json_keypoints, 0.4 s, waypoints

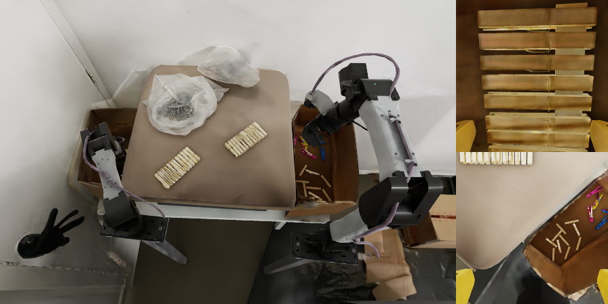R 316 -236 607, 19 26 -95, 75 -66 -3, 94. L 326 581 24, -4 28 -96, 100 -1 -4, 86. Camera -149 3 1281, 46 3 -89, 11 -99 2
{"right": {"points": [292.9, -267.1, 720.7, 273.0, -198.5, 608.7, 358.4, -274.0, 605.4]}, "left": {"points": [330.7, 547.6, 138.9, 379.0, 580.7, 21.6, 273.5, 581.4, 25.8]}}

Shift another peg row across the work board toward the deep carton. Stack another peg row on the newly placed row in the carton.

{"right": {"points": [354.4, -162.7, 653.9, 292.7, -136.3, 539.2, 406.4, -129.4, 536.2]}, "left": {"points": [349.4, 557.1, 207.5, 402.8, 591.8, 92.6, 295.9, 594.2, 93.4]}}
